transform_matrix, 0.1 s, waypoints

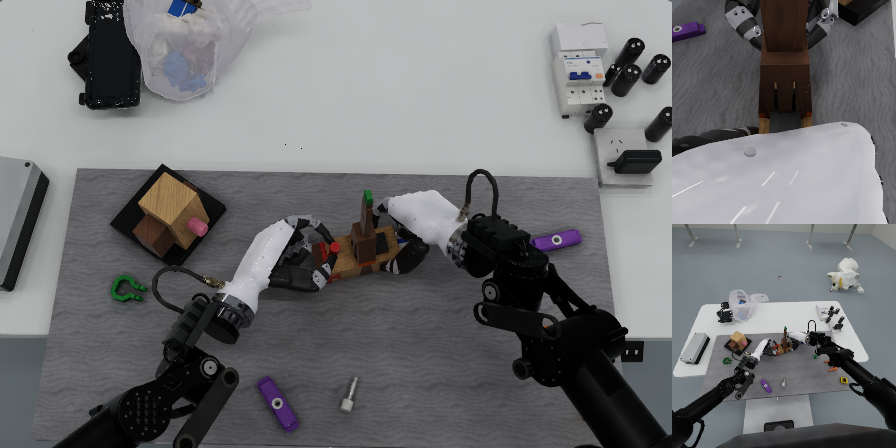R 468 -50 67, -20 74 -65, 97 25 -1, 50, tips -57 106 187, -62 177 204, -63 120 151, -83 124 141, -103 129 132. L 451 14 103, 18 -97 -15, 98 17 5, 12, tips 37 119 187, 39 170 197, 43 127 147, 64 131 139, 85 135 132. Camera 150 3 977, 36 1 -93, 2 -100 0
right matrix: -0.154 0.968 -0.197 0.468 0.629 0.250 0.736 -0.050 0.762 -0.011 -0.648 0.067; gripper: 0.050; thumb: -0.057 0.106 0.187; index: -0.062 0.177 0.204; middle: -0.063 0.120 0.151; ring: -0.083 0.124 0.141; little: -0.103 0.129 0.132
left matrix: 0.019 0.984 0.176 0.451 0.160 0.170 -0.972 0.014 -0.987 0.047 -0.154 0.103; gripper: 0.012; thumb: 0.037 0.119 0.187; index: 0.039 0.170 0.197; middle: 0.043 0.127 0.147; ring: 0.064 0.131 0.139; little: 0.085 0.135 0.132

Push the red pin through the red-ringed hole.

right matrix: -0.147 0.970 -0.195 0.467 0.625 0.244 0.742 -0.051 0.767 -0.013 -0.642 0.067; gripper: 0.000
left matrix: -0.022 0.984 0.176 0.445 0.192 0.177 -0.965 0.022 -0.981 0.013 -0.193 0.073; gripper: 0.000
